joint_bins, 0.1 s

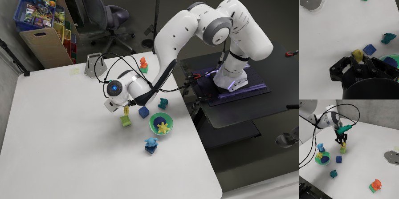R joints 1 50 6 -85 -28 123 -47, 675 9 159, -10 -31 -94, -94 33 -1, 33. Camera 679 550 1040, -15 -52 -84, -96 27 0

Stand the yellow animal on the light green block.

129 131 128 132 128 127 129 1
